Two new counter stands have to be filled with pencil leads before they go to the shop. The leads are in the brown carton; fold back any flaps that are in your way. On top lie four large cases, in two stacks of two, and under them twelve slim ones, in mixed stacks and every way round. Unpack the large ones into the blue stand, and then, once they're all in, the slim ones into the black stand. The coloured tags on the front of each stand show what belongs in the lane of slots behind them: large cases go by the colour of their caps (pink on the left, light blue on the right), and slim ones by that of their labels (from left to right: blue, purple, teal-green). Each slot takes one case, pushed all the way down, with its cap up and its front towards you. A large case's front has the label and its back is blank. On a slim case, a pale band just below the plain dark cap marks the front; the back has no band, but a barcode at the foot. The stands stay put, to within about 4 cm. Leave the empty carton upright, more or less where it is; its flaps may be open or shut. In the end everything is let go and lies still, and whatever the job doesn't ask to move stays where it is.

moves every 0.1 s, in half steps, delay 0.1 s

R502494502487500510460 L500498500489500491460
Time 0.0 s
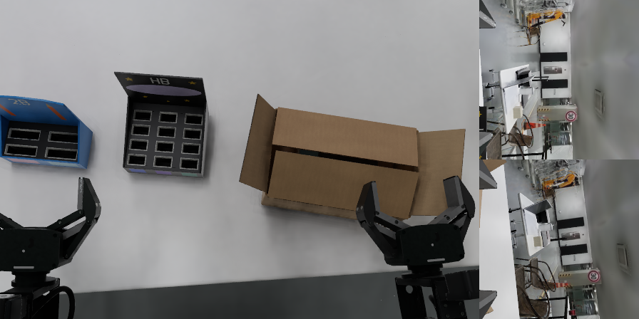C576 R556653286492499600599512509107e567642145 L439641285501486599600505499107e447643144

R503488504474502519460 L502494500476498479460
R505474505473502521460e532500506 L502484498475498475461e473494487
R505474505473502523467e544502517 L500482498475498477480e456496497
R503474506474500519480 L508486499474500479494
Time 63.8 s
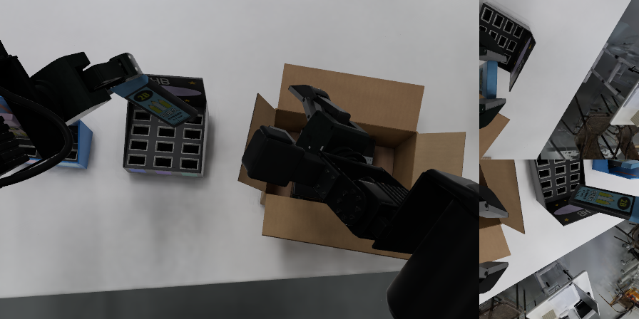C576 R517651302464567565541448575054e601611220 L460636308531577556584450522045e400611208

R525506495480496496500 L461494471508508517490
R528516485470492494500 L450494464511510524490
R527508495480496496500 L459494471510508517490
R527508495480496496500 L461496469508508517490
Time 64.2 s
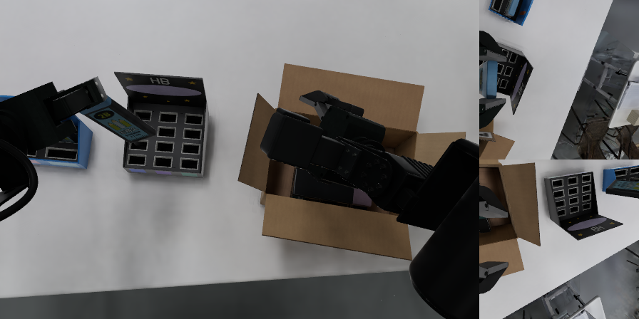C576 R521652301464577553536459584054e603605222 L452636302524577559591461514045e392606201

R526518483470492494500 L450498464511512524490
R525508495480496496500 L461496473508508517490
R523506495480496496500 L461500469508508517490
R526514485470492494500 L450502462511512524490
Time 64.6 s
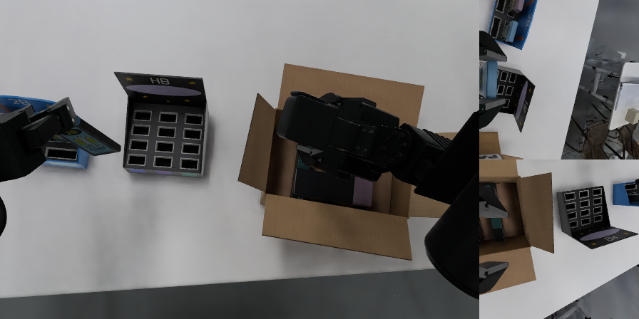C576 R525655297463586535530475592054e604600225 L443636296517576563596473506045e385600194

R525508495480494496500 L459502471508508519490
R525508497480496496500 L461502469508508517490
R526516485470492494500 L450502462512510522490
R521510492480494496500 L459502469506508519490
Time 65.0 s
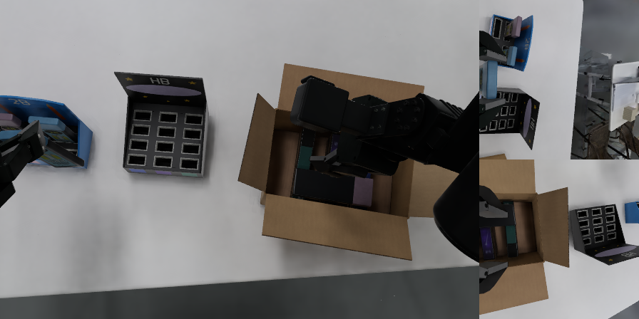C576 R530658294465592515524493597054e604595228 L432636289510572568599488498045e379590185

R523508495480494496500 L471520474504508517490e485452472
R528514483468492494500 L464532478508508517490
R530520487470494494500 L478556483503506510490
R523522491478494495500 L495570493
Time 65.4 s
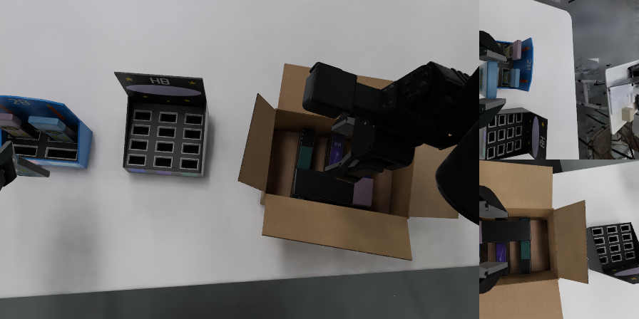C576 R535661291467594496519511597054e602590231 L425641286506570571600500492045e376581179

R519522490482494496500 L502568500498500500490
R510512497490498497500 L500536500
R504518498 L502528502
R501528494498500500500 L501530506
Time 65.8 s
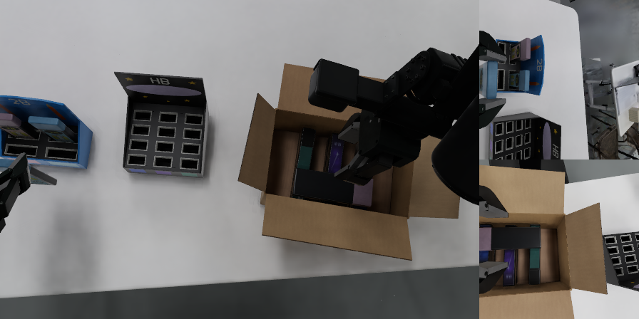C576 R537664290469594488518518597054e600590232 L425651286505570571600500492045e377587179

R501532490 L504534502
R503528490496500500500 L504526502
R501522492 L502520502
R501520494 L502516502
